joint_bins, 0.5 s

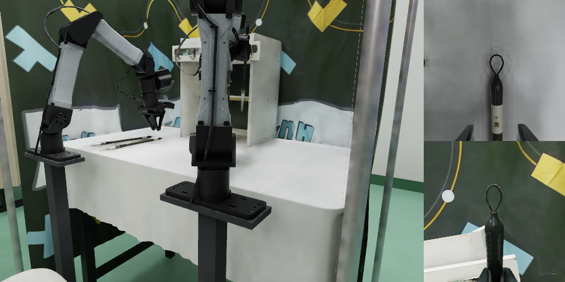R joints 33 91 46 77 30 -7, 404 -142 369, 89 -2 46, 6 -98 -17, 7. L joints -11 106 74 -45 -2 -10, 377 234 55, 21 -1 -98, -1 -100 1, 25. Camera -443 -601 237, 81 55 -20, 57 -82 1

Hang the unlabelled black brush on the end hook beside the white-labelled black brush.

127 138 122 104 128 127 0 128 128 128 128 128 128 63
